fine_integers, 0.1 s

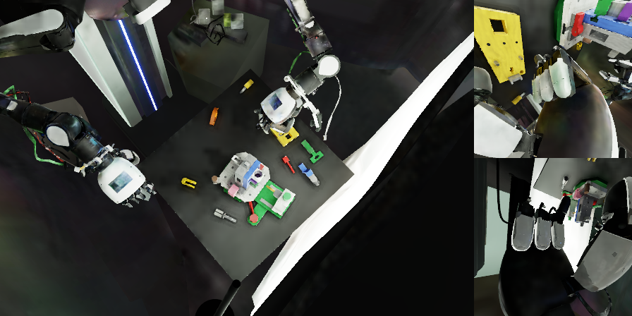R 334 -268 177, 8 69 -72, -98 20 8, 54, tips 35 114 71, 39 35 78, 22 74 5, 36 74 -9, 47 74 -25. L 464 140 48, -26 4 -96, -14 -99 0, 76, tips 42 -124 77, 40 -22 82, 28 -73 16, 41 -70 3, 56 -67 -11. Camera 691 -271 1244, -19 19 -96, 70 71 0
33353,-26849,17670,-15543,19647,7174,5393,3459,11417,7125,3898,3535,7764,2169,7423,482,3618,7368,-933,4712,7402,-2497,46405,13987,4764,-30880,2209,4180,7636,4168,-12385,7720,4010,-2214,8169,2787,-7273,1641,4133,-7017,271,5576,-6740,-1148

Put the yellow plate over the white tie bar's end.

33324,-26837,17685,-15552,19625,7177,5997,3467,11374,7122,3900,3552,7761,2169,7423,481,3618,7367,-933,4710,7401,-2498,46544,14180,3762,-30951,2102,4087,8153,4180,-12305,7722,4025,-2286,8162,2788,-7273,1642,4133,-7017,272,5579,-6740,-1144
